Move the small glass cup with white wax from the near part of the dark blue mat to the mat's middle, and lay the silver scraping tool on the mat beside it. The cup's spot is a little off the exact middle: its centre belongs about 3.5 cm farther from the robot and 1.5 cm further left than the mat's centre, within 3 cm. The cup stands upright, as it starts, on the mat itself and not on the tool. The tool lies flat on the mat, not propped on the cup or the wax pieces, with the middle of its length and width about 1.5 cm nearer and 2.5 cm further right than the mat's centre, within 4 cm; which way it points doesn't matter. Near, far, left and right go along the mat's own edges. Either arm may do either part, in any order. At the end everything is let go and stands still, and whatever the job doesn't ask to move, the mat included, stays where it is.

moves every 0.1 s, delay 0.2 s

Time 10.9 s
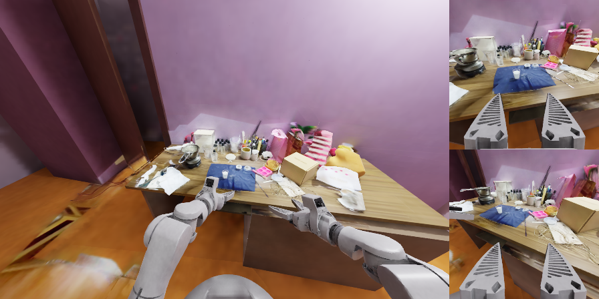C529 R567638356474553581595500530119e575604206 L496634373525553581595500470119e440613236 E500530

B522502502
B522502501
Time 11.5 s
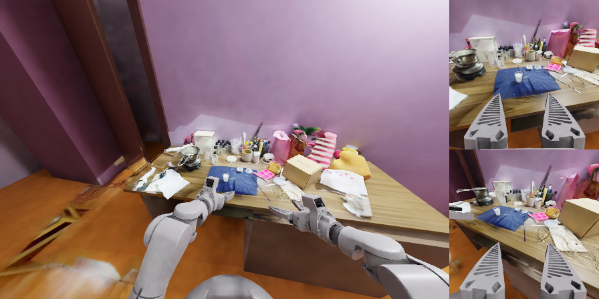C529 R567638356474553581595500530119e575604206 L496634373525553581595500470119e440613236 E500530

B522503502
B522503502
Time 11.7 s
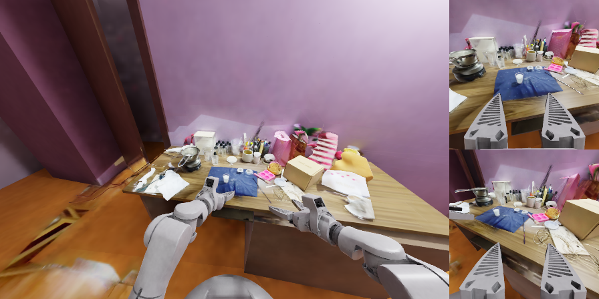C529 R567638356474553581595500530119e575604206 L496634373525553581595500470119e440613236 E500530

B522503502
B522502502
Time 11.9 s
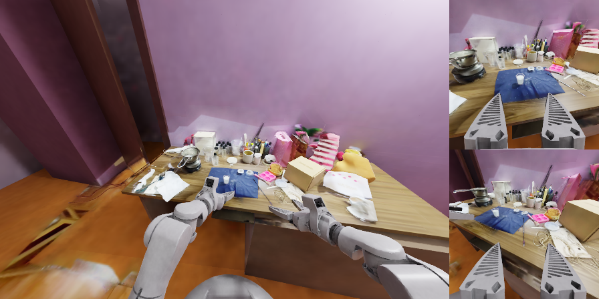C529 R567638356474553581595500530119e575604206 L496634373525553581595500470119e440613236 E500530

B522502502
B522502502
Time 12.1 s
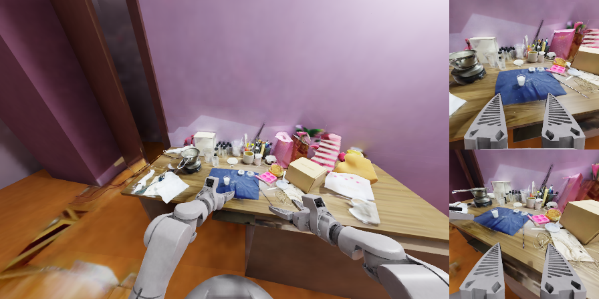C529 R567638356474553581595500530119e575604206 L496634373525553581595500470119e441613236 E500530

B522502502
B523502502
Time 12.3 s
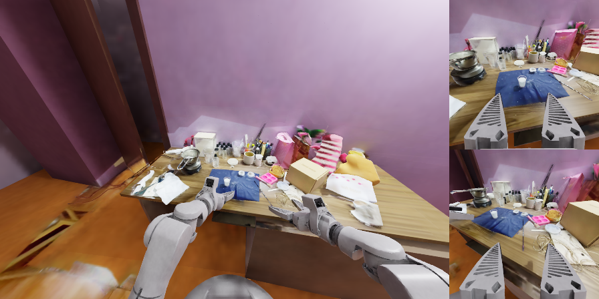C529 R567638356474553581595500530119e575604206 L496634373525553581595500470119e440613236 E500530

B518502501
B513502501
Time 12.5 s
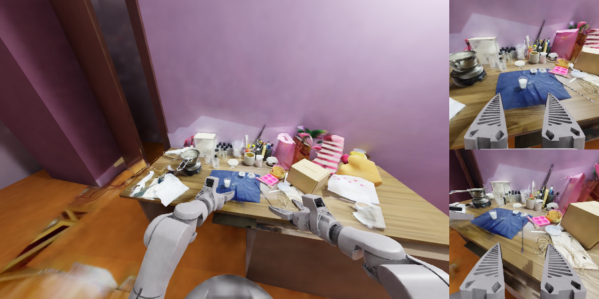C529 R567638356474553581595500530119e575604206 L496634373525553581595500470119e440613236 E500530

B508502501
hold
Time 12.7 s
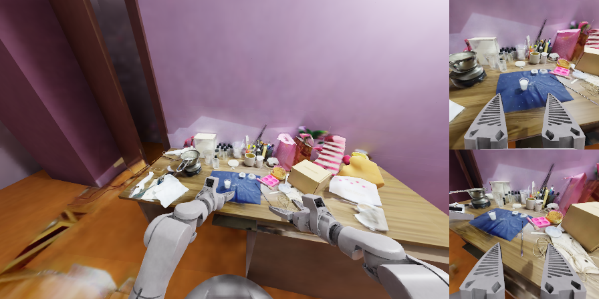C529 R567638356474553581595500530119e575604206 L496634373525553581595500470119e440613236 E500530

hold
hold
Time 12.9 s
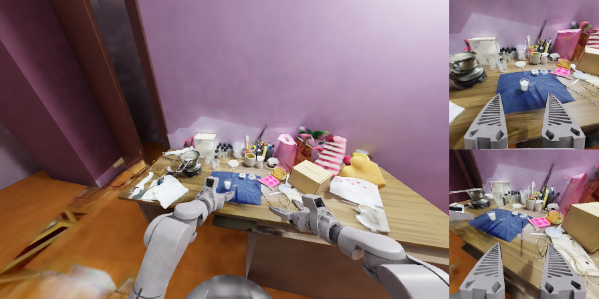C529 R567638356474553581595500530119e575604206 L496634373525553581595500470119e440613236 E500530

hold
R498502504500500500491 L502502503500500500495
R497504508499500499491 L503503507499500500495
R493508517498500499472 L505505515498500501480
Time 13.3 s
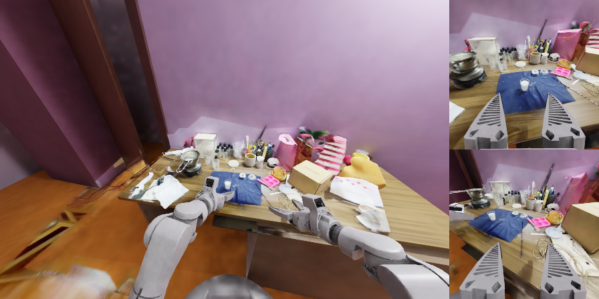C529 R567639356474553581595500530117e575604207 L496634373525553581595500470117e441613237 E500530

R491510525498500498477 L507507521498499501482
R491510529498500498467 L508507524498499500475
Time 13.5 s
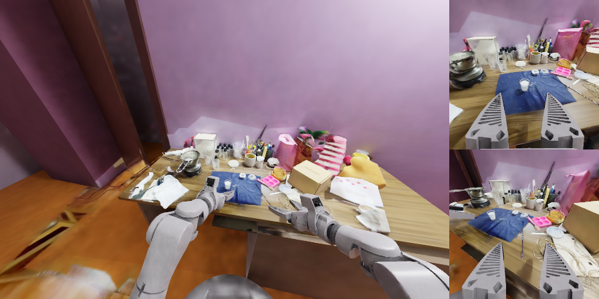C529 R566640357474555580595501530102e576605209 L496635375525554580595500470108e441613239 E500530

R491509529497500498478 L508507524498499500483
R492509529497500498467 L506504519499500501487
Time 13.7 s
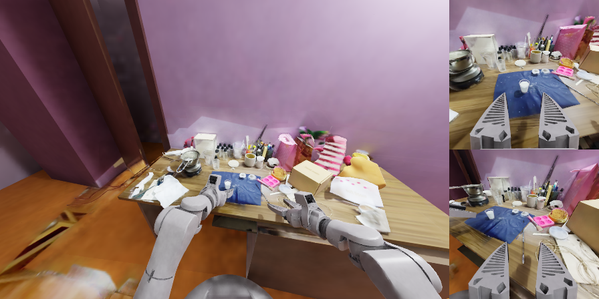C529 R564643362475557579595501530077e576607215 L498637379525555580596500470089e443613244 E500530

R492508530498500498478 L503502513499500501495
R494505524499500499481 L502501506
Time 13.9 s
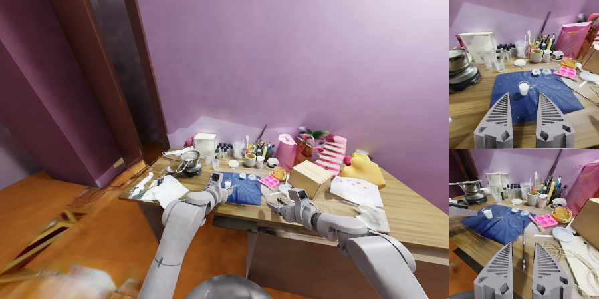C529 R562646367475559577595501530052e576610222 L500638383524556579596500471074e445613248 E500530

R497502517499500499492 L501500502
R499501509
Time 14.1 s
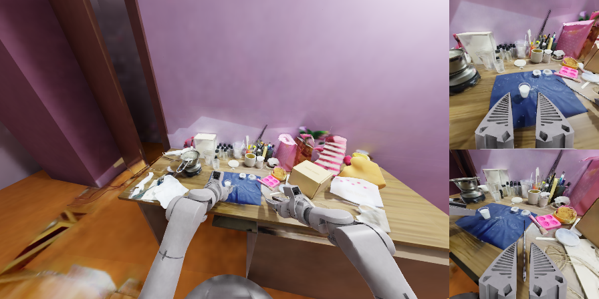C529 R560648371475561576595501530033e576611228 L500638385524557579596501470070e445613251 E500530

R500499505
R501500503
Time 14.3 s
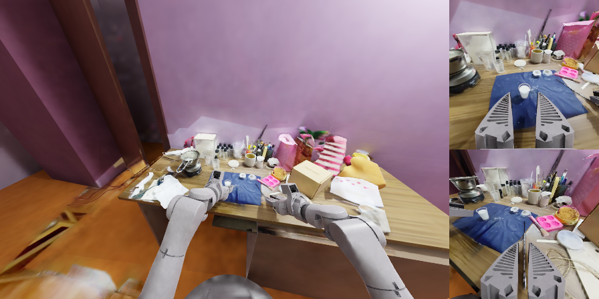C529 R559649374475561575595501530026e576612231 L500638386524557579596501470070e446613252 E500530

R501500502
R500499502
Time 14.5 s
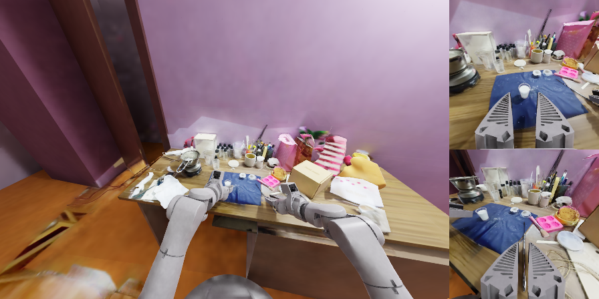C529 R559649374475561575595501530026e576612232 L500638386524557579596500471070e446613252 E500530

hold
hold
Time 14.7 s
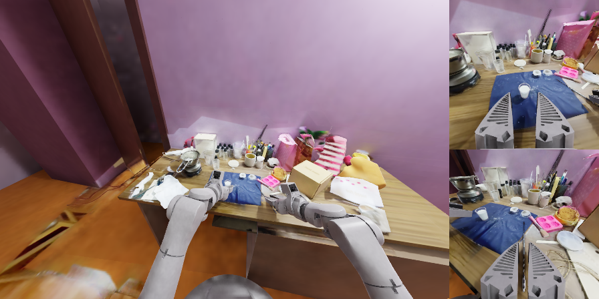C529 R559649374476561575595501530026e576612232 L500638386524557578596500471070e446613252 E500530

hold
hold
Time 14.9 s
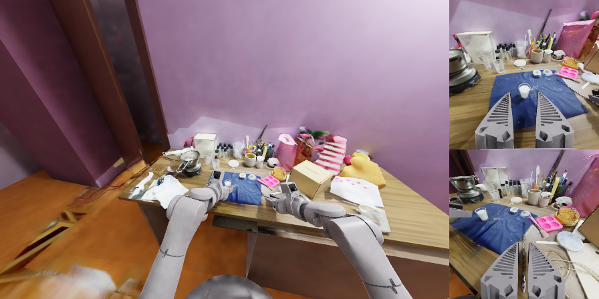C529 R559648375476561575595500530026e576612232 L500638386524557578596500471070e446613252 E500530

L501503504
L502507507
L505511515499500500500
L506515522498500500500
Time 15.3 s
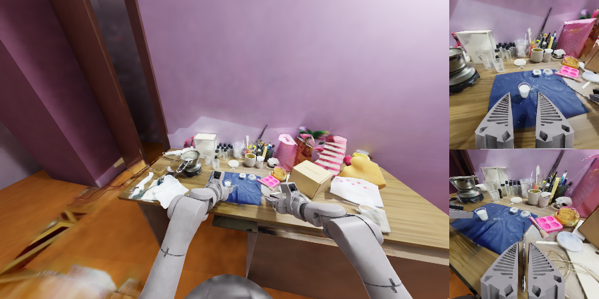C529 R559648375476561575595500530026e576612232 L501640386524558578596501471070e446613252 E500530

L507516525498499500500
L509516525498500500500
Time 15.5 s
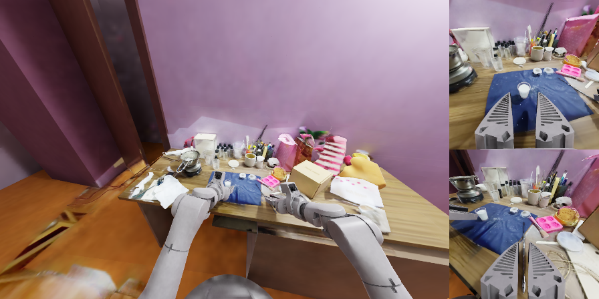C529 R559648375476561575595500530026e576612232 L501643389523559577596501471070e447612255 E500530

R500502501 L507511519
R500504502 L505505514
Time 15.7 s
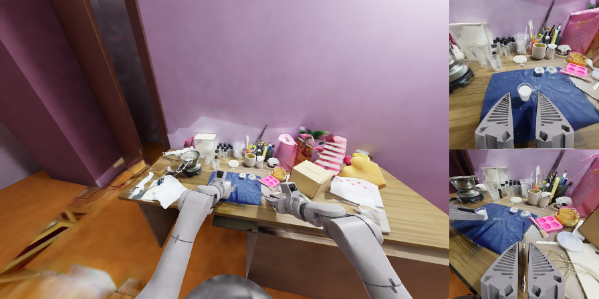C529 R559648375476561575595500530026e576612232 L503648394522561576596501471070e448611259 E500530

R499507504499499499500 L504502507500500499495
R499508506498499499500 L503499503500500499495
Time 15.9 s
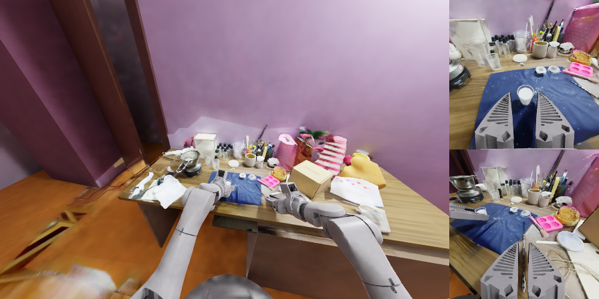C529 R559649375476562575595500530026e576612233 L503650397522561576596501471070e449611262 E500530

R500507506 L502498501500500499490
R499506505498500500500 L501499500500500499490
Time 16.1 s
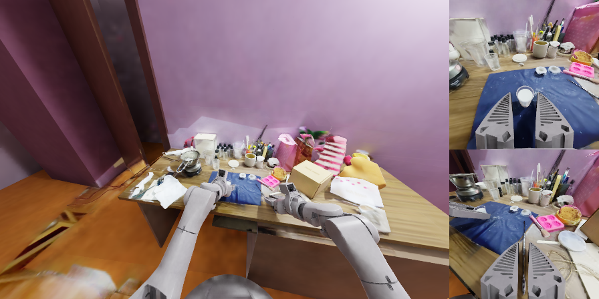C529 R559651376476562574595500531026e576612234 L504650398522561576596501471066e449610263 E500530

R499503503 L501499500500500499490
R500501502 L501499500500500499490
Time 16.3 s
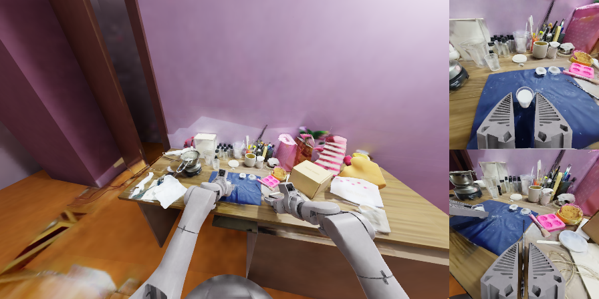C529 R559652377476564573595500531026e576612235 L504650399522561576596501471058e450610263 E500530

R500502500 L500495500500500499490
R500502500e505499498 L500491500500500500490
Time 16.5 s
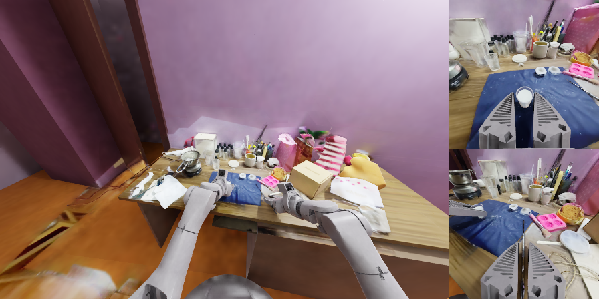C529 R559653377476564573595500531026e576612237 L504650399523561576596500471050e449610263 E500530

Re506499498 L501489500500500500490
R498502499 L501487500500500500495
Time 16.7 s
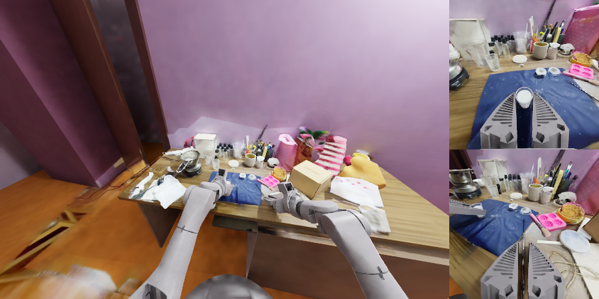C529 R559653377476564573595500531026e576612237 L504649398523561576596500471044e450610263 E500530

R497502499 L501491500500500500495
R497502499 L501496500500500500495
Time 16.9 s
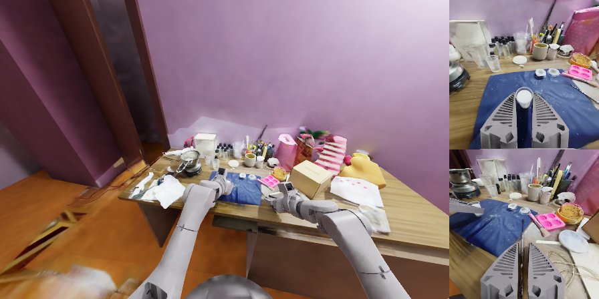C529 R559653378477564573595500531026e577612237 L504647398523561576596500471043e450610264 E500530

R498501498 L501499500500500500505
R498501498
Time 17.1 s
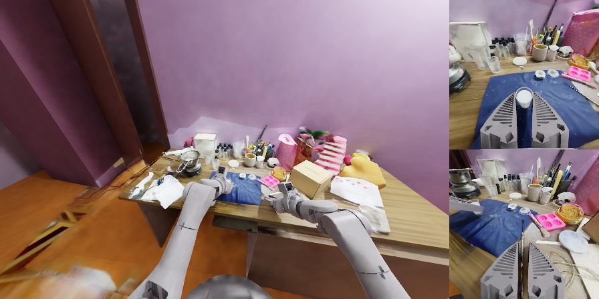C529 R559653378477564573595500531026e577612237 L504646398523561576596500471043e450610265 E500530

R497501498
R497501498
R498501499
hold
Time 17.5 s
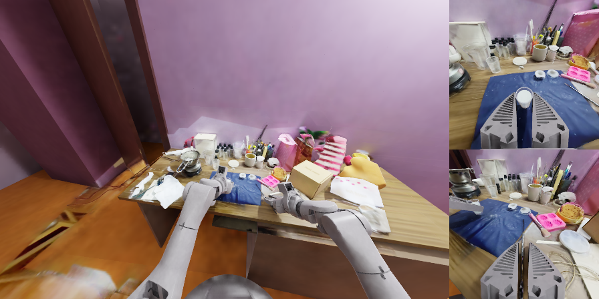C529 R559653378476564573595500531026e577612237 L504646398523561576596500471043e450610265 E500530

hold
hold
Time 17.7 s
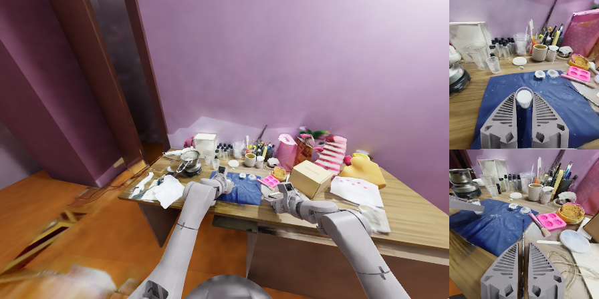C529 R559653377476564573595500531026e577612237 L504646398523561576596500471043e450610265 E500530

R500500500500500500495 L502500505
R500500500500500500495 L505500509
R500500500500500500490 L511499520
R500500500500500500490 L516498529
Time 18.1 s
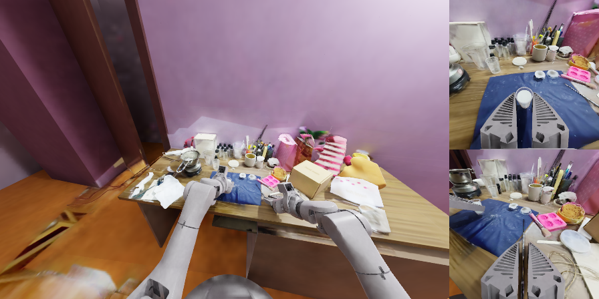C529 R559653377476564573595500531022e577612236 L505646399523562575596500471043e451609266 E500530

R500500500500500500492 L518497532
R500500500500500500495 L517498531
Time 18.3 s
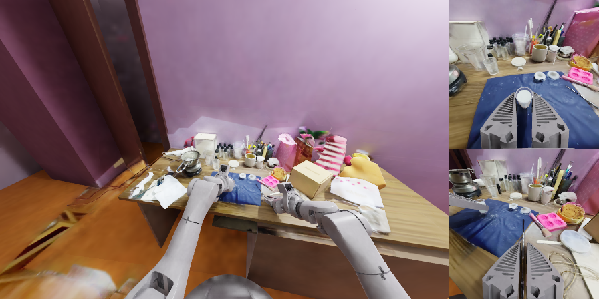C529 R559653377476564573595500531014e577612236 L507646403523562575596500471043e453608270 E500530

R500500500500500500495 L510503520
L503508510e494497508
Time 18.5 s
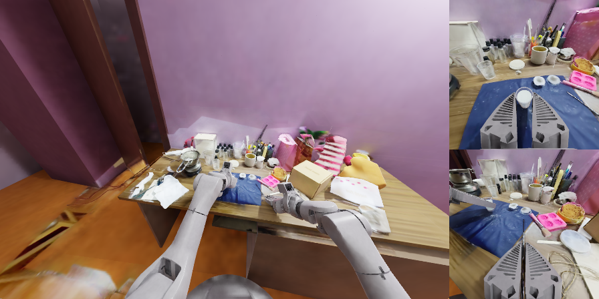C529 R559653377476564573595500531006e577612236 L511646409523562575596500471043e455606275 E500530

R500497500 L499510503e491499503
R500493500 L497507502
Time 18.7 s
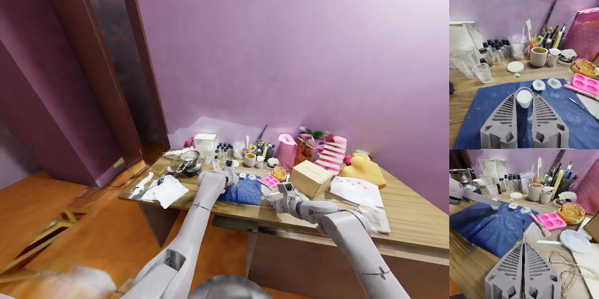C529 R559653377476564573595500531003e577612237 L513647413523562575596500471043e456604278 E500530

R501486500500500500505 L500503501
R502479502 L501502500
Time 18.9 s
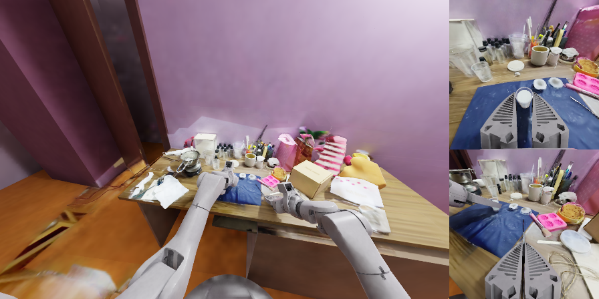C529 R558653377476564573595500531003e577612237 L513649413523562576596500471043e454604278 E500530

R503481503
R502485503e507499506
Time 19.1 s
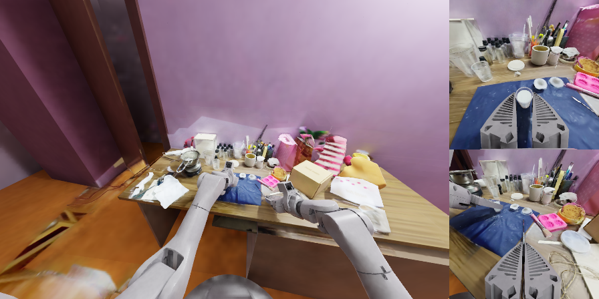C529 R558651376476565572595501531003e578612237 L513649413523562576596500471043e454604278 E500530

R502491502e507499504
R506495503 Le494499502
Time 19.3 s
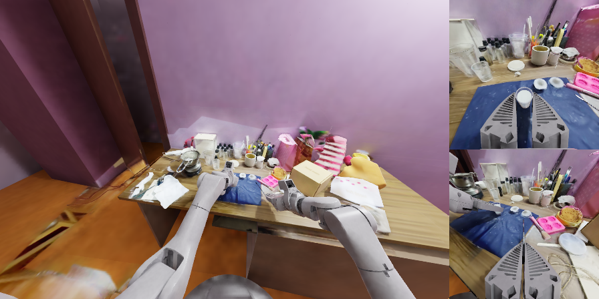C529 R557648377475564572595501532003e578612239 L513649413523561576596500471043e454604278 E500530

R505497503 Le494499502
R504497503 L497500502
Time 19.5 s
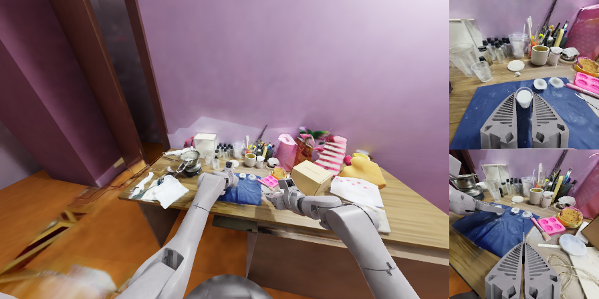C529 R557647377475564572595501532003e579612239 L513649413523561576596500471043e454604278 E500530

R504497503
R504496503
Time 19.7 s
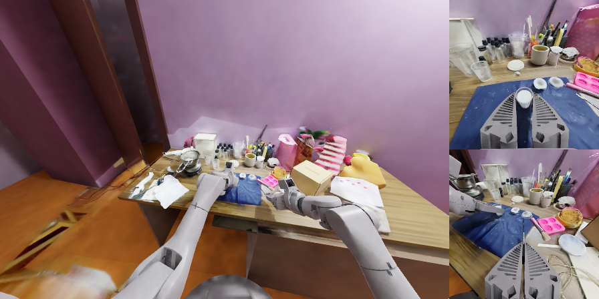C529 R557647377475564572595501532003e579612239 L513650413523561576596500471043e453604279 E500530

R503498501
hold
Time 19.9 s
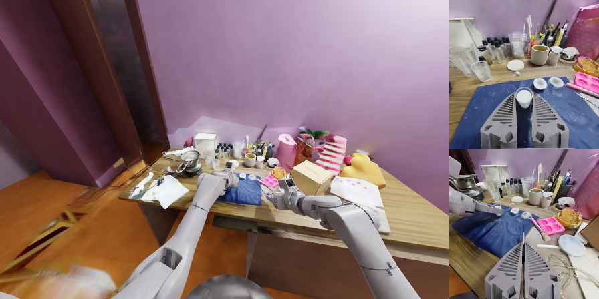C529 R558647377475564573595501532003e579612239 L513650413523561576596500471043e453604279 E500530

hold
hold
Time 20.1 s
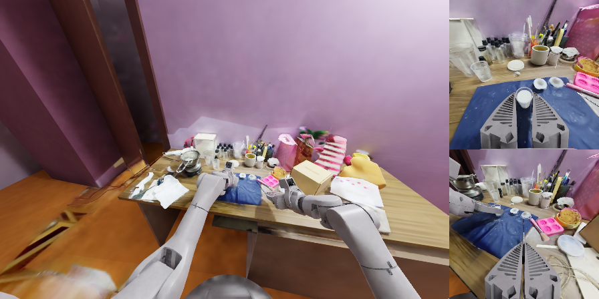C529 R558646377476564573595500531003e579612239 L513650413523561576596500471043e453604279 E500530

hold
hold
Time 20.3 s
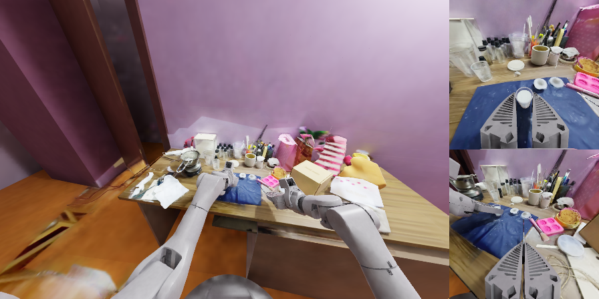C529 R558646377476564573595500531003e579612240 L513650413523561576596500471043e453604279 E500530

hold
R499500501500498500500 L500500499500500500514
R498500502500495500500 L500500499500500500514
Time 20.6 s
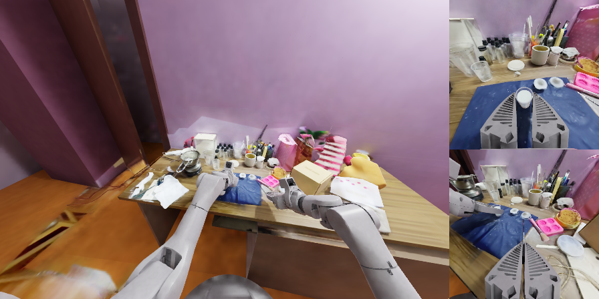C529 R558646377476564573595500531003e580612240 L513650413523561576596500471043e453604279 E500530

R494498505500489500500 L500500500500500500521
R492497507501485500500 L500500499500500500514
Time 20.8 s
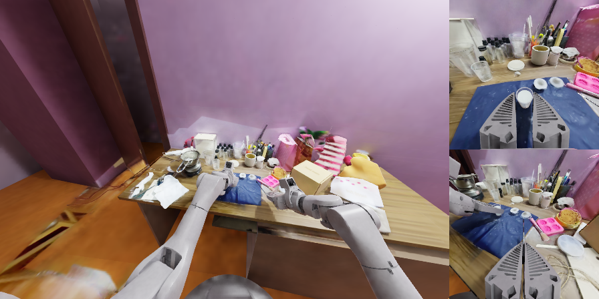C529 R558646377474564572594500533003e581611240 L513650413523561576596500471050e452604279 E500530

R492497511501480499500 L499496496500500500508
R490497511501477499500 L498493492
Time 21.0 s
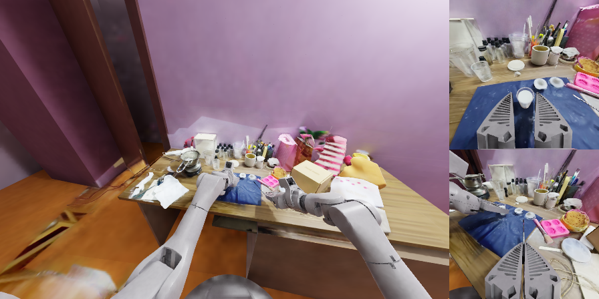C529 R556646378468564569591501541003e587610242 L513649413523561576596500471063e452604279 E500530

R489497512501475499500 L495487482
R488497512500475499500 L492482475e491506487
